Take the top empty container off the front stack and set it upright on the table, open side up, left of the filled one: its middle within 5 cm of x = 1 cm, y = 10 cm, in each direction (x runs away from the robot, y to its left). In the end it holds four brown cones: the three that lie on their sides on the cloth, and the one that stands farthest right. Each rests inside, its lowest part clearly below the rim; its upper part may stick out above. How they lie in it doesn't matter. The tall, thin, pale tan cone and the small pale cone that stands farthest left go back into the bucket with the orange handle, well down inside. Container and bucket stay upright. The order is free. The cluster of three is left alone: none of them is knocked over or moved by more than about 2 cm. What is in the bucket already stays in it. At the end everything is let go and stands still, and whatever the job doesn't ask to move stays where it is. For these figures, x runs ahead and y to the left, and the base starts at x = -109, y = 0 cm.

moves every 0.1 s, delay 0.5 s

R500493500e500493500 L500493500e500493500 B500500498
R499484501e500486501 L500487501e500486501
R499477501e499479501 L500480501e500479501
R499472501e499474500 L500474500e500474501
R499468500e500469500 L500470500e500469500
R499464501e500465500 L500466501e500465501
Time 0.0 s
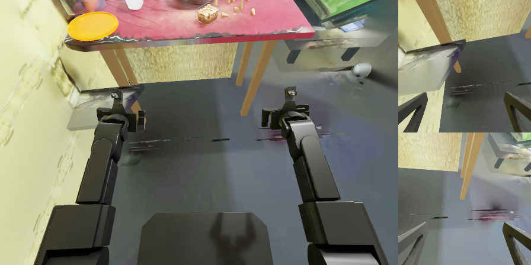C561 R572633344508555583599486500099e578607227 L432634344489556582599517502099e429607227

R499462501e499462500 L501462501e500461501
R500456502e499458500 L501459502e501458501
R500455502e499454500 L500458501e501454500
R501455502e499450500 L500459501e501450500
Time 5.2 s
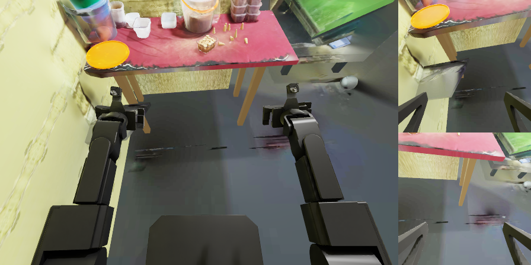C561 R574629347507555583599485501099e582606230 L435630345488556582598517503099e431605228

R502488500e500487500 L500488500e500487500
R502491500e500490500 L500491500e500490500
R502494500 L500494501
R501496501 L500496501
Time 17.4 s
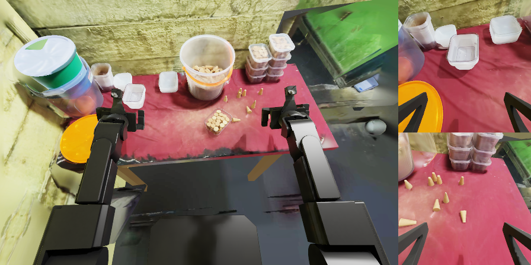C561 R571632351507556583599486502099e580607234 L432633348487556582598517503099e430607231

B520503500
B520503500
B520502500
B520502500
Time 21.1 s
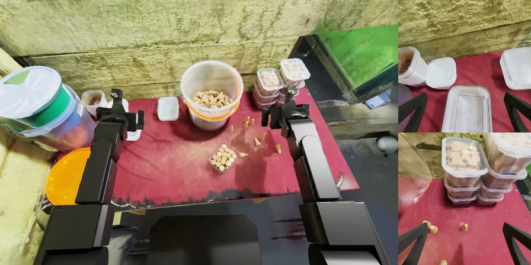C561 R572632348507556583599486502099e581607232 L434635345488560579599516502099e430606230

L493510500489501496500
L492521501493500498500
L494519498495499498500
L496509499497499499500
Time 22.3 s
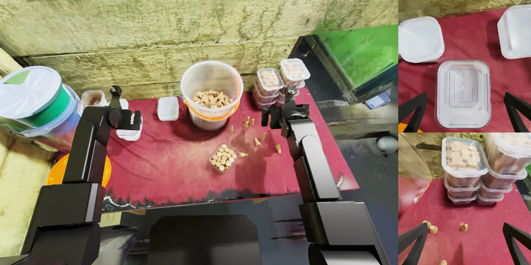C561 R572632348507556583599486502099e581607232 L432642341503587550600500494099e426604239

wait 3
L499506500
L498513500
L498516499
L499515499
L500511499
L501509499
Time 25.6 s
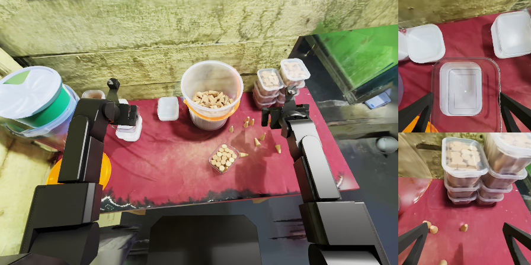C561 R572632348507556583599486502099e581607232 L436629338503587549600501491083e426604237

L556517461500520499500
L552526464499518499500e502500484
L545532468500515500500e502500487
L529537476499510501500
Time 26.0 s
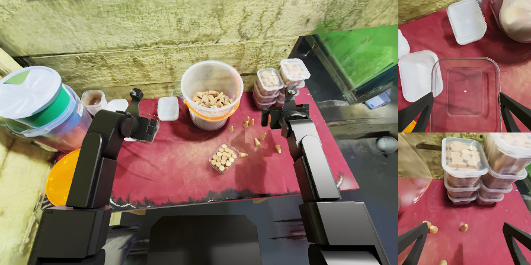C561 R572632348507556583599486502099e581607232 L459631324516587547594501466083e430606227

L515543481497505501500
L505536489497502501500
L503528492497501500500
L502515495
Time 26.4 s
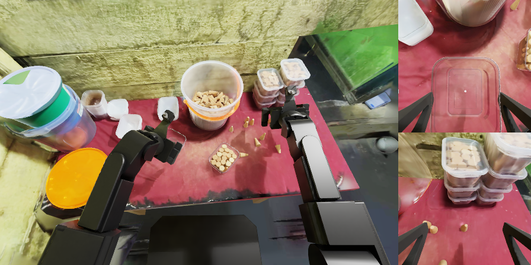C561 R572632348507556583599486502099e581607232 L480639313529585544583501444083e431607221

L501507495
L503501497
L503500497
L502500497
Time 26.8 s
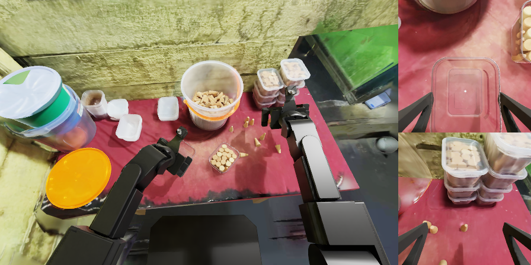C561 R572632348507556583599486502099e581607232 L483652309531586542580501440083e431607220

L502500497
L502500497
L501500498
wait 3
R490507492504495501500 L500500500500500500517
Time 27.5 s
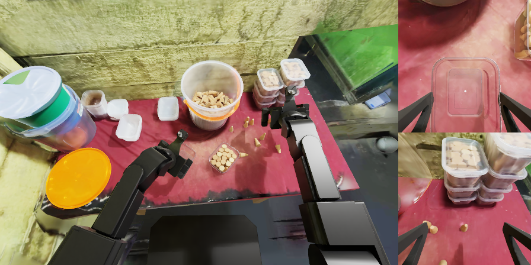C561 R572632348507556583599486502099e581607232 L484653308530586541580500440083e431607220

R480515484508489503500 L500500500500500500517
R471530469510481504495 L499484500500499500512
R468538462511475504495 L499468500
R468545464505471503491 L483452506507494497500
R467546469499469503491 L466446513512488494500
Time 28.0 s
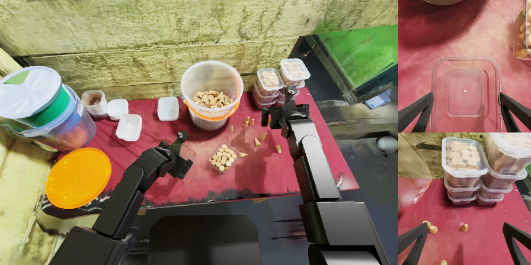C561 R571630350505551586599486503099e582607229 L484654308530586540580500440088e432607220

R465543483494472503491 L443453512513483494500
R465541496490476503491 L430460511514480496500
R470525518494486503491 L424466511515478496500
R479518526497494501491 L428470509515479495500
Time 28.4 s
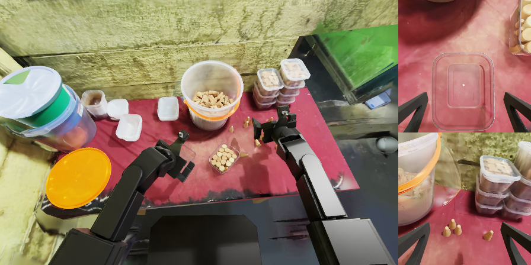C561 R557638339471533590594490534091e587605225 L483646307530586541581500441098e430606217

R489514514498498500491 L431480508512482496500
R490510502498499500491 L435487508510485497500
R495505497499499500491 L449502506506489499500
R497504497499499500491 L463517503503492499500
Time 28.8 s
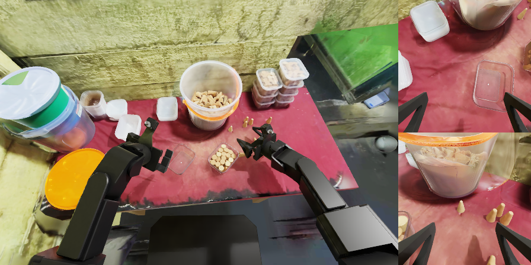C561 R542652335440536572577499564075e593602232 L461631311523574563593502464098e426604207

R497504498499499500491 L480518500500496499500
R498504498499500499491 L487510498498497500500
R498503498499500500491 L492500501
R497500499500499501491 L493498502
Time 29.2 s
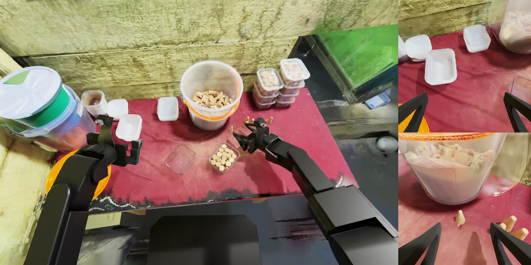C561 R540654340440536571576499565061e592602240 L439624314512561578599501483098e422601200

R498500500500500500494 L494498502
L494498502
R498498500 L495498501
L496499501
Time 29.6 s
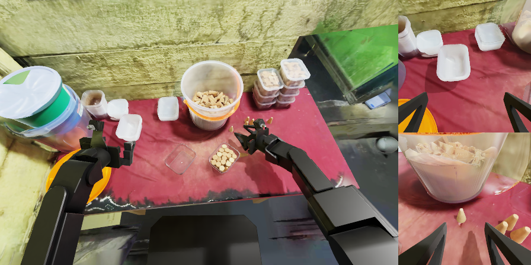C561 R540655339440537571576499565046e592602240 L436629314511561578599501486098e422600199

L497499501
R500498501 L498500501
hold
hold
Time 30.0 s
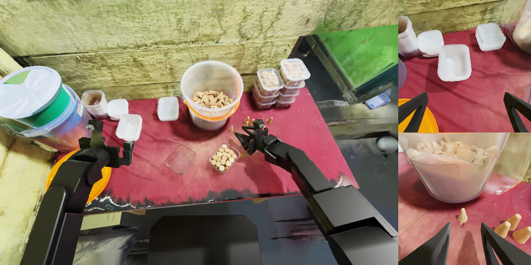C561 R539655339440537571576500565040e591602240 L435629314510561579599501487098e422600199

hold
hold
R495501504
R490503507
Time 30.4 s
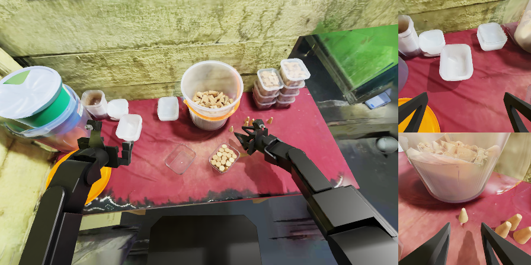C561 R539655339440537571576500565040e591602241 L434630314510561578599501487098e421600199

R488503510
R491503512
R496503512
R496504510
R495504509
R495504508
R497503508
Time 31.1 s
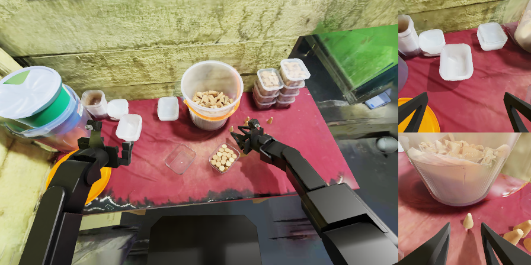C561 R535656341439537570576500565040e588603243 L434630314510561578599501487098e421600199

R498503508
R498502507
R497502506
R498501505
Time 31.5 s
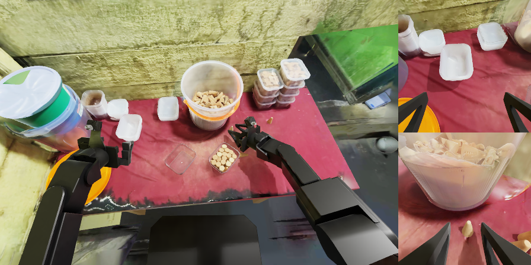C561 R533658343439537570576500565040e586602247 L434630314510561578599501487098e421600199

R499500505
R500499504500500500495
R501499504500500500495
R500499503500500500491
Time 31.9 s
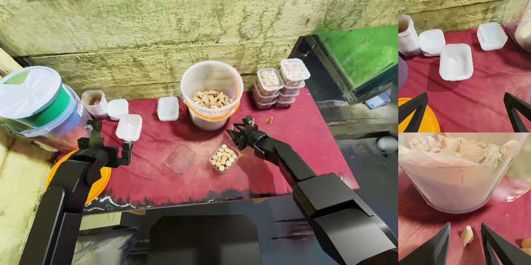C561 R532659345440537570576500565040e585602249 L434630314510561578599501487098e421600199

R501499503500500500491
R500498503500499500491
R500499502500500500491
R501499501500500500491
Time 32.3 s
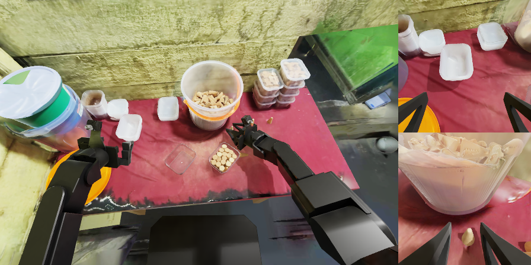C561 R532659345440537570576500565035e584602250 L434630314510561578599501487098e421600199

R500500499500500500491
R501500499500500500493
R500500499499500500494
R501500499499500500495
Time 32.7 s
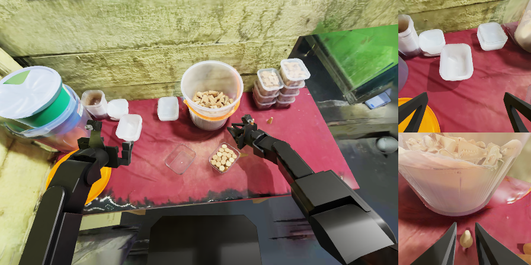C561 R532659346440537570576500565020e584602250 L434630314510561578599501487098e421600199

R501500499500500500495
R501500500500500500495
R506485495498501499506
R511471490496502497500
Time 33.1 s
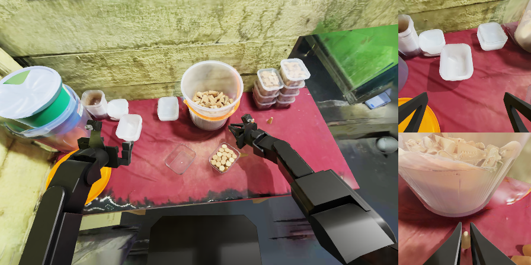C561 R532659346440537570576500565011e584602251 L434630314510561578599501487098e421600199

R519451482491506492500
R532439481486511485500
R530419490487512484500
R523407495486513483500
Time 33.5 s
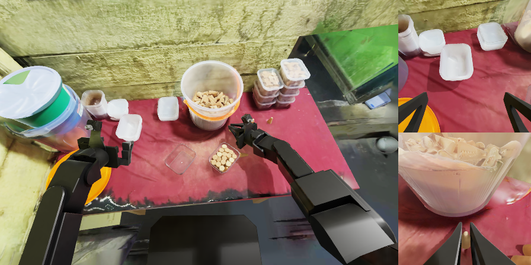C561 R531659346440541569576501565010e585602248 L434630314510561578599501487098e421600199

R511403504495509489500
R495404513505504498500
R482417526508501501500
R475425535509500502500
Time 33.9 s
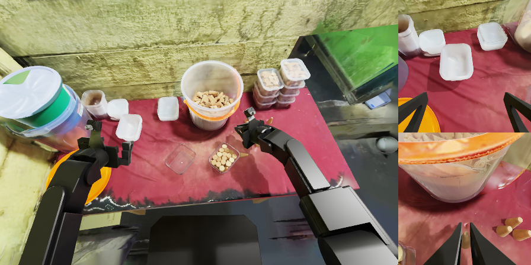C561 R540646338458568560583501556010e586604239 L434630314510561578599501487098e421600199

R461445540505500502500
R453459544503500501500
R444483544499498501500
R445503544495499501500
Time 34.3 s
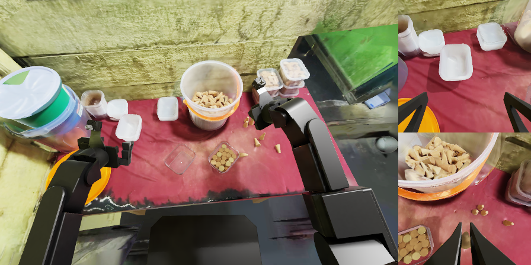C561 R543617340473577558587494548010e582604244 L434630314510561578599501487098e421600199

R451526540492499500500
R452538537491499499500e475476539
R465555527491500498500e485480530
R475564520491499498500
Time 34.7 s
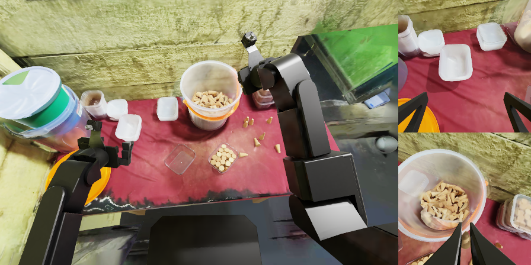C561 R526599357472573562588494547010e571600262 L434630314510561578599501487098e421600199

R488565507492500498500
R494559501493500498500
R498543499497500499500
R501533500
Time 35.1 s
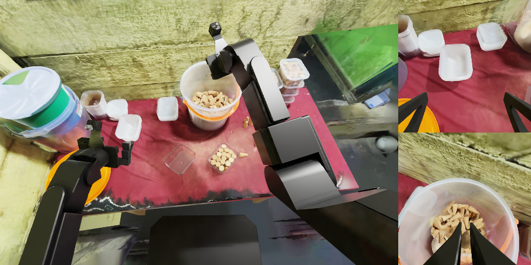C561 R508609372471576558588497548010e560593276 L434630314510561578599501487098e421600199

R500515500e503494506
R498504500e503494506
R500496503
R505495506
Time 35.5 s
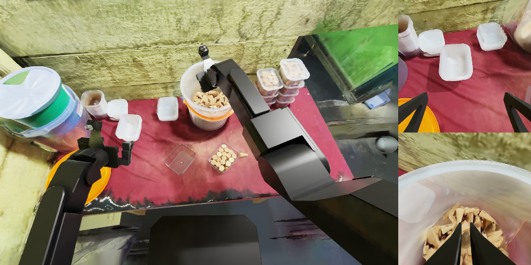C561 R505632374471580552588501547010e557590281 L434630314510561578599501487098e421600199

R505497504
R505498503
R505499503
R504499502
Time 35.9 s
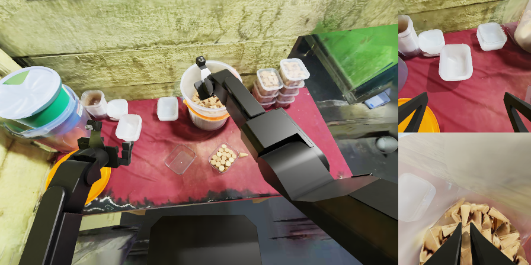C561 R502636373470581551587502549010e557590282 L434630314510561578599501487098e421600199

R503499501
hold
hold
hold
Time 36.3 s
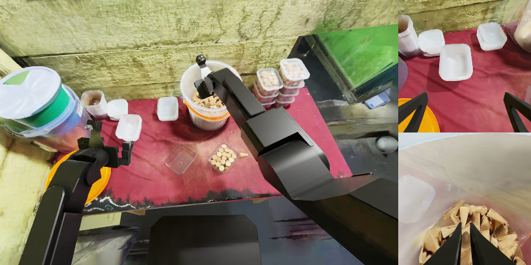C561 R503635374470581551588501548010e557589282 L434630314510561578599501487098e421600199

hold
R500499500500499500520
R500499500500499500520
R500499500500500500514
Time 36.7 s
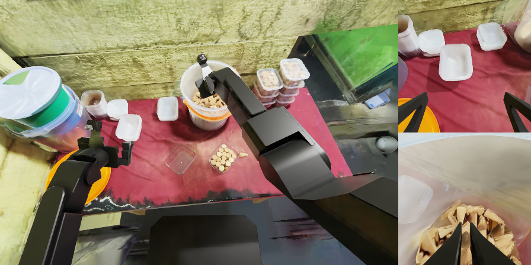C561 R504635374471581552588501548010e558589282 L434630314510561578599501487098e421600199

hold
R498499500
R498499500
hold
R499483500
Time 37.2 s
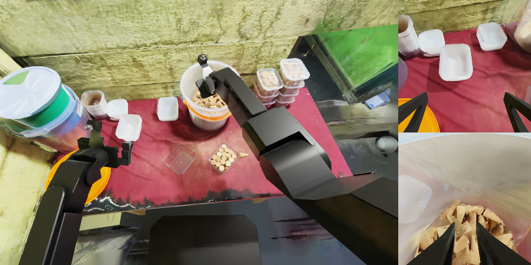C561 R504635374471581552588501548029e558589282 L434630314510561578599501487098e421600199

R499466500500499500500
R505443496505493502500
R512430490508489503500
R530436478511487502506
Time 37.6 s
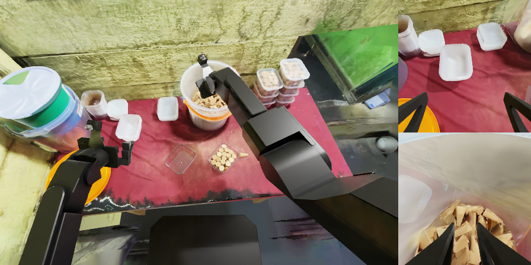C561 R504635374471581552588501548029e558589282 L434630314510561578599501487098e421600199

R535452463510485502506
R545474451508484501511
R548481449508482500509e565505460
R549493447507481499510e566498459
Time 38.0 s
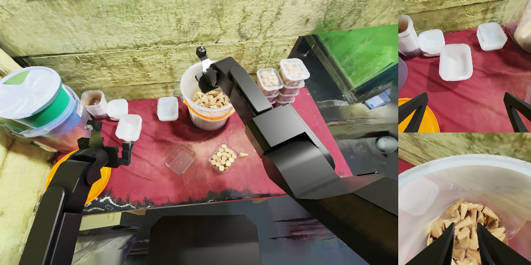C561 R505619372468581549583499556029e564590280 L434630314510561578599501487098e421600199

R549503446506481498506
R543518444501481499500
R541527446499481498500
R536538451497481498500
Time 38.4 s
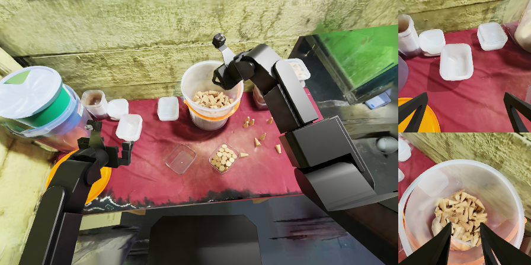C561 R519606356453575547565494575042e584591271 L434630314510561578599501487098e421600199

R531546453494482498500
R523558460491484499500
R518569464490486498500
R508570471490489499500
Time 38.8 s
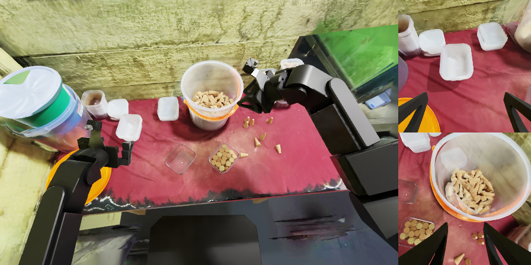C561 R536611335442574535540488591047e605588258 L434630314510561578599501487098e421600199

R500565476490491501500
R488552485493495502500
R484542492495498502500
R488520499
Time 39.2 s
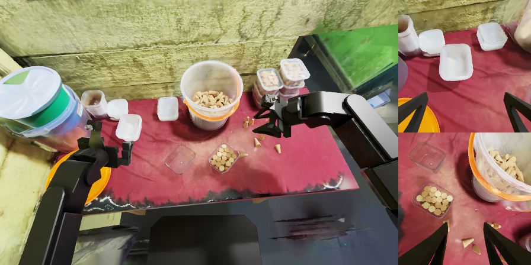C561 R546628321437576516514491599047e613585252 L434630314510561578599501487098e421600199

R495506501
R497499502
R497499502
R497499501
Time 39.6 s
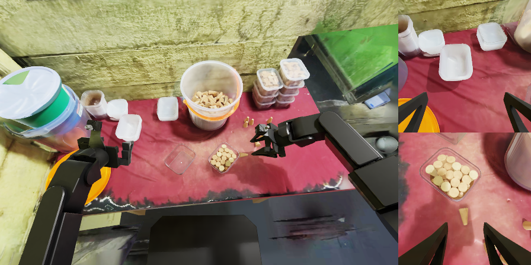C561 R545649314436577503504499600047e610587253 L434630314510561578599501487098e421600199

R497499501
R497499501
R497499501
R498499501
R499498501
hold
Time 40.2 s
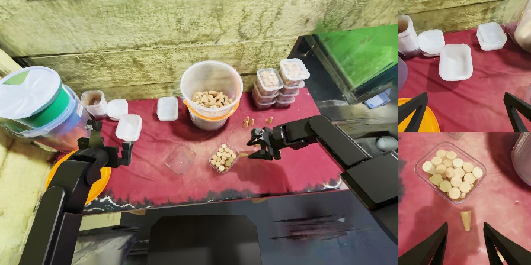C561 R545651314436577502504500600047e609588255 L434630314510561578599501487098e421600199

hold
R497506501500501499500
R495513502500502499500
R493517500
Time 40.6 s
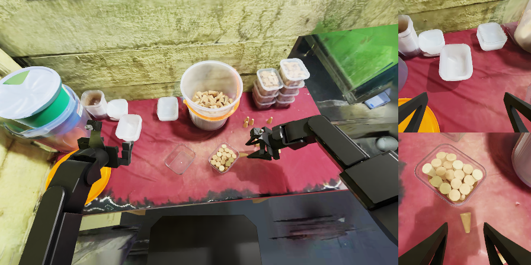C561 R544651314436577502504500600047e608588255 L434630314510561578599501487098e421600199

R493519497
R496517497
R496514498
R497511498
R497510498
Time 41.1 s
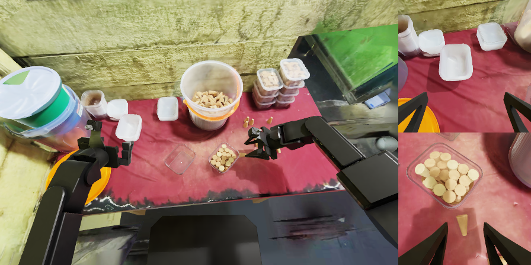C561 R542654316436576505507499600047e607589255 L434630314510561578599501487098e421600199

R498507498500500500495
R499505498500500500495
R501503498500499499491
R501503496499499499491
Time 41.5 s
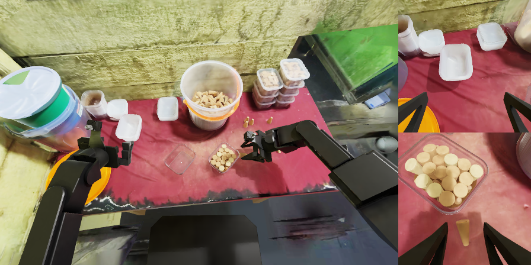C561 R540660316436577504507500600047e604590257 L434630314510561578599501487098e421600199

R500502497499499499491
R500501498500499499491
R499500499500500500491
R500500499500500500491
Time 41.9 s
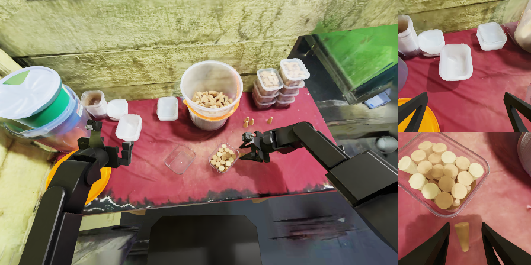C561 R540661316435576505507500600039e604590257 L434630314510561578599501487098e421600199

R499499499500500500491
R500500499500500500491
R499499499500500500492
R500500499500500500495
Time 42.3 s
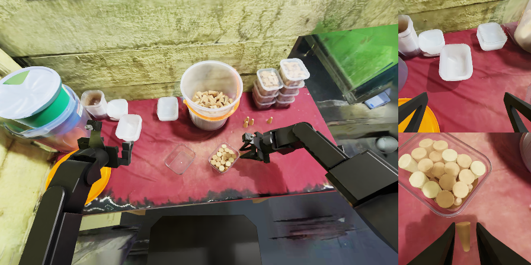C561 R540661315436577504507500600023e604590257 L434630314510561578599501487098e421600199

R499499499500500500495
R505484495500500500505
R511469492
R512452493505500501500
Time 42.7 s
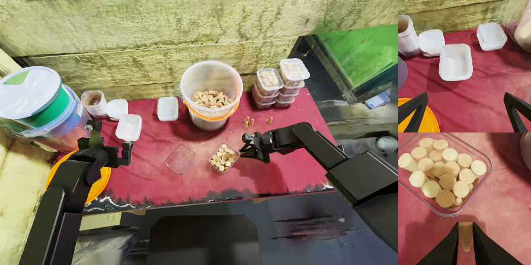C561 R540661315436577504507500600018e604590257 L434630314510561578599501487098e421600199

R516446494508500500500
R490448494510499500500
R465454494510499500500
R439466491508500502500
